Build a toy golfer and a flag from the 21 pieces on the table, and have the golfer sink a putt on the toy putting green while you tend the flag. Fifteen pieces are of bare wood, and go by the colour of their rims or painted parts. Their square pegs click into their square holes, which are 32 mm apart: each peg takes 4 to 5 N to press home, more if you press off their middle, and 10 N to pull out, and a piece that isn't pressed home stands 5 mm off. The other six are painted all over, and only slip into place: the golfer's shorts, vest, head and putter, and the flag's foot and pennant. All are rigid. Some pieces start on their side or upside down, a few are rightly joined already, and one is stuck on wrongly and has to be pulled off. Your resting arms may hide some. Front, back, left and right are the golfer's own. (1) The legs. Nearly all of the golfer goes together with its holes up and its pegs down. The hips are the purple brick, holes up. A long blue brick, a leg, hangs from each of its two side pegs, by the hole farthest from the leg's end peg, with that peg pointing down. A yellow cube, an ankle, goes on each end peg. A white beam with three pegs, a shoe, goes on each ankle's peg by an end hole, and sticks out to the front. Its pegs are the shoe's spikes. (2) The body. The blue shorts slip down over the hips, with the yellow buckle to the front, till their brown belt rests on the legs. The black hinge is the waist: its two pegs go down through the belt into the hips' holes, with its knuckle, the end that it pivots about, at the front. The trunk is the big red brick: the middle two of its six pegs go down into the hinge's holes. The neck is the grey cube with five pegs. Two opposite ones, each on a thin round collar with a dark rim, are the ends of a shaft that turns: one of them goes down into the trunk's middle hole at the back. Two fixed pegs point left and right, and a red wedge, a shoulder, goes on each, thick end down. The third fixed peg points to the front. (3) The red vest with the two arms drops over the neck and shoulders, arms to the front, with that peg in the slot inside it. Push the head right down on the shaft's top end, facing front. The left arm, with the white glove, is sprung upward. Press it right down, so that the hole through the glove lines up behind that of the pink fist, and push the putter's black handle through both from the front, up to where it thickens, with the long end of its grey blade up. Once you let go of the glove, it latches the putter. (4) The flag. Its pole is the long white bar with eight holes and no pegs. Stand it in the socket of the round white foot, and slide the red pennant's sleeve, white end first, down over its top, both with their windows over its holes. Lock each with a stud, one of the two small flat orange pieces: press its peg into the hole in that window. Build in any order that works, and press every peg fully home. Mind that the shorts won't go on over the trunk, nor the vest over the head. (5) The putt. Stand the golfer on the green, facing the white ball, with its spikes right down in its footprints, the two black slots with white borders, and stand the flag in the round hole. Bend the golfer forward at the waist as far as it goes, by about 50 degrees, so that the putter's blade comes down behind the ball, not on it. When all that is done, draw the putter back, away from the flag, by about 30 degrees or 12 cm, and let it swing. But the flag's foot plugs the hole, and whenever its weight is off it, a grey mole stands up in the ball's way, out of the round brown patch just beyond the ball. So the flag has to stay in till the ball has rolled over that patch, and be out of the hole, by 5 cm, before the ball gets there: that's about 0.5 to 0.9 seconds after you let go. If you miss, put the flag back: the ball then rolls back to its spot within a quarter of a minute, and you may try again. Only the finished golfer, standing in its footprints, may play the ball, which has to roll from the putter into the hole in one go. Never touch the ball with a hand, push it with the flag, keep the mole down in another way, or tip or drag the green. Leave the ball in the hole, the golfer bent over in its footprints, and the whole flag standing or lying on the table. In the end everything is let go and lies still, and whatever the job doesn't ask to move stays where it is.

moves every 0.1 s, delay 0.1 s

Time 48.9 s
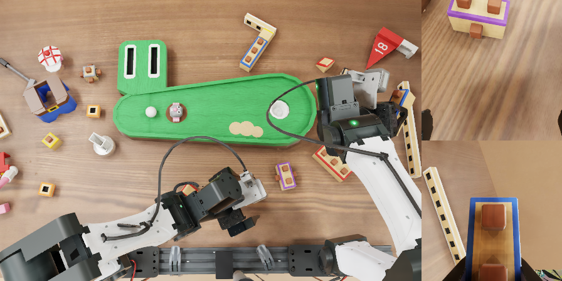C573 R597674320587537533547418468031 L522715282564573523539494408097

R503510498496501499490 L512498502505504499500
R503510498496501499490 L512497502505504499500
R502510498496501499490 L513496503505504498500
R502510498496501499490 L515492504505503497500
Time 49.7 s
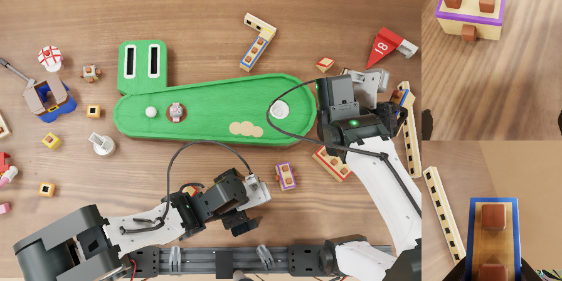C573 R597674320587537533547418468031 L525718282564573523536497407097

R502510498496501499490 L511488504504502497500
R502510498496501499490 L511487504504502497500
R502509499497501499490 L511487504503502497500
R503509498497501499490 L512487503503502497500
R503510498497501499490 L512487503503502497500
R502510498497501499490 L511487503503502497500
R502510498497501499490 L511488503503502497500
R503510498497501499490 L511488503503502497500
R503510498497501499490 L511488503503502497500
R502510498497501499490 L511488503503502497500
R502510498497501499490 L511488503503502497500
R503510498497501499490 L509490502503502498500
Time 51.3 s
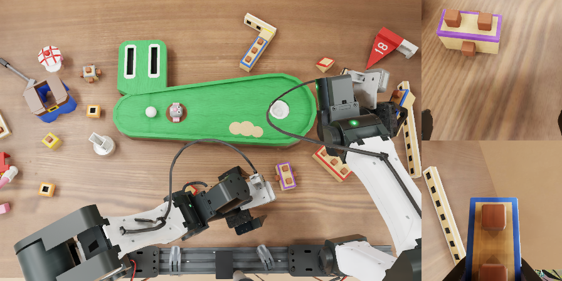C573 R597674320587537533547418468031 L527716282566571524534499406097

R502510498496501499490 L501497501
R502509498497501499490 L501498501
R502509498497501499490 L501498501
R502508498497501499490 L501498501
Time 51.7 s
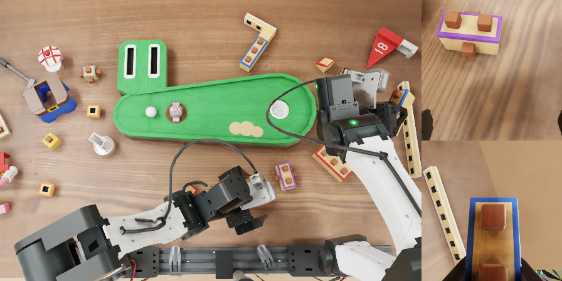C573 R597674320587537533547418468031 L528716283567571524534499406097

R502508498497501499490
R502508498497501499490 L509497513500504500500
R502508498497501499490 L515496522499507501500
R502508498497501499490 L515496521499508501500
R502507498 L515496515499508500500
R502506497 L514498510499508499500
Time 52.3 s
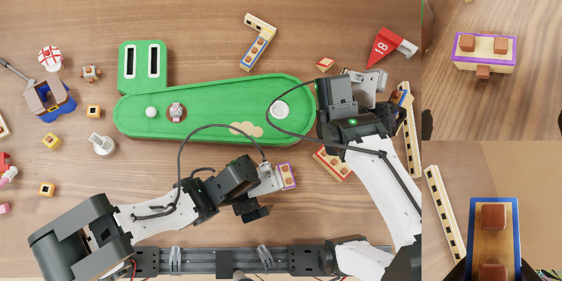C573 R597676320587537532547417470031 L532714289566572520529500404097

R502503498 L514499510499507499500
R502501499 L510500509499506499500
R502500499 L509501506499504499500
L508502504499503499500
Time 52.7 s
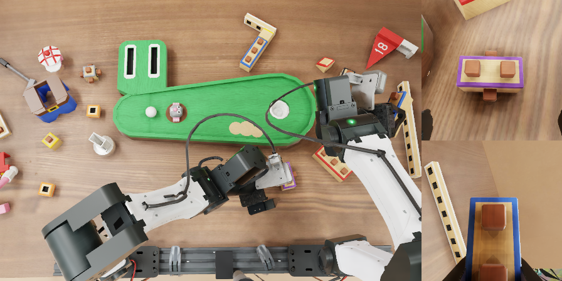C573 R597676319587538531547417470031 L537714293568571517525500403097

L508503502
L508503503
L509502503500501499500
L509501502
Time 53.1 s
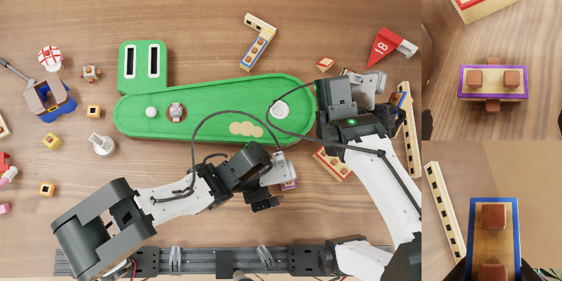C573 R597676319587538531547417470031 L539715294568571517524500403097

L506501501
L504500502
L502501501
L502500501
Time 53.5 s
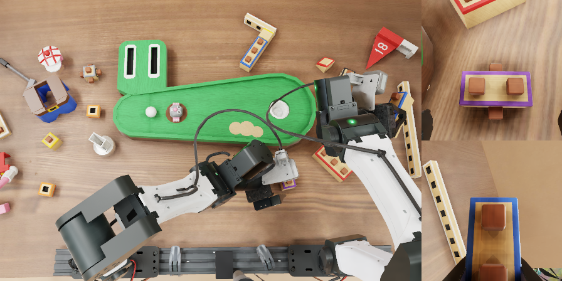C573 R597676319588537531546416470031 L540715295568571517524500403097

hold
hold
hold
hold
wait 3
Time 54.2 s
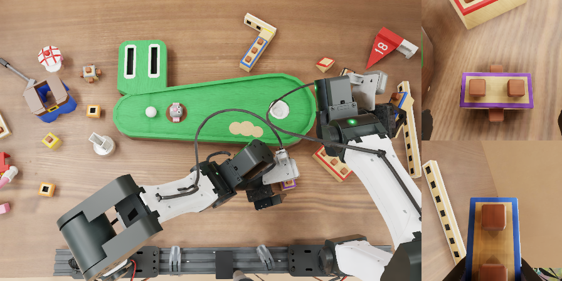C573 R597676319588537531546416470031 L541715295569571517524500403097

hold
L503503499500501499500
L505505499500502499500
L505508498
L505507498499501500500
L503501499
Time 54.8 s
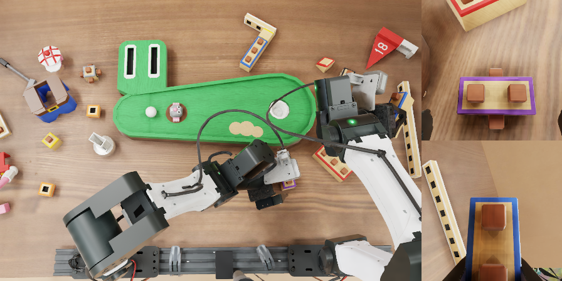C573 R597676319588537531546416470031 L542717295569570516523500403097

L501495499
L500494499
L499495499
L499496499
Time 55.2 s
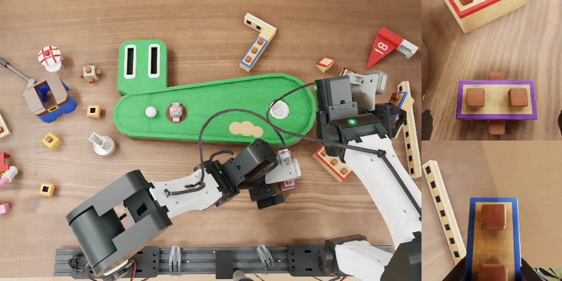C573 R597676319588537531546416470031 L543717295570570516522500403097

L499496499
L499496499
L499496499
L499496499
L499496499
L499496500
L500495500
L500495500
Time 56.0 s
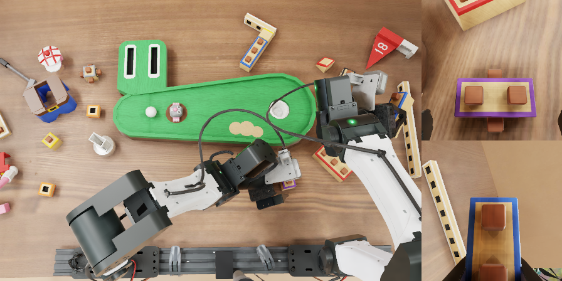C573 R597676319588537531546416470031 L542717295569571515522499403097

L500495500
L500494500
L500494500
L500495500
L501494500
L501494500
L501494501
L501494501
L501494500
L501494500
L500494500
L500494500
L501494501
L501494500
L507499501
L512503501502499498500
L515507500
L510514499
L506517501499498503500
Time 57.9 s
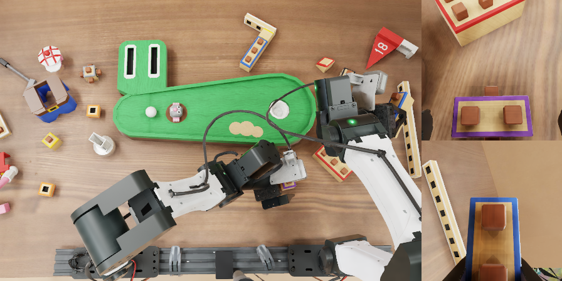C573 R597676319588537531546416470031 L547717295571568515520501402097

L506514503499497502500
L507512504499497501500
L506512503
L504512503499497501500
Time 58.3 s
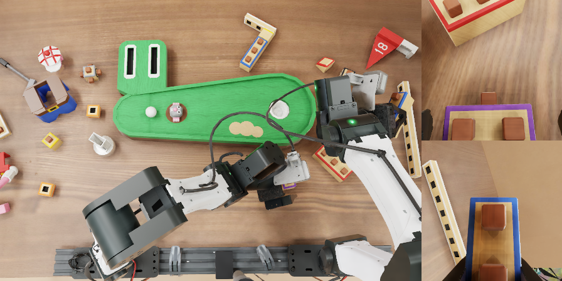C573 R597676319588537531546416470031 L549719295571569515520501402097

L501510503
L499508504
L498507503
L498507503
